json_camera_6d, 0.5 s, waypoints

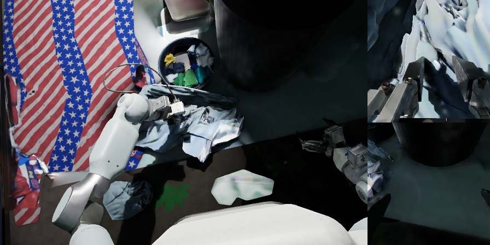R 441 8 914, -25 -56 79, 89 -45 -4, 101. L 6 -28 1101, 59 7 81, 23 94 -24, 33. Camera 1157, -14 -21 -97
{"right": {"position": [0.441, 0.008, 0.914], "rotation": [-0.377, -0.694, -0.613, 0.892, -0.449, -0.039], "gripper": 0.101}, "left": {"position": [0.006, -0.028, 1.101], "rotation": [0.778, -0.323, -0.539, 0.225, 0.944, -0.242], "gripper": 0.033}}

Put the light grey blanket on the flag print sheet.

{"right": {"position": [0.441, 0.008, 0.914], "rotation": [-0.377, -0.694, -0.613, 0.892, -0.449, -0.039], "gripper": 0.101}, "left": {"position": [-0.008, -0.017, 1.090], "rotation": [0.789, -0.330, -0.518, 0.225, 0.940, -0.257], "gripper": 0.032}}
